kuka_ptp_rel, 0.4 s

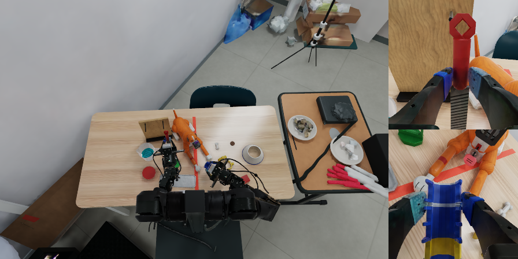R joints 4 41 -51 78 7 4 16, 263 -71 85, 61 66 -44, 79 -52 31, 38. L joints -6 -8 22 63 -22 23 -26, 401 147 155, 99 13 -4, 13 -99 1, 17. Camera -122 -6 1276, 46 1 -89, -2 -100 -1

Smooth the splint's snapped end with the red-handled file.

R: PTP_REL {A1 -3.49, A2 -2.34, A3 3.64, A4 4.11, A5 9.81, A6 -2.59, A7 -13.76}
R: GRIP(0.0)
L: PTP_REL {A1 0.01, A2 0.04, A3 -0.01, A4 -0.07, A5 -0.02, A6 -0.01, A7 -0.11}
L: GRIP(0.0)
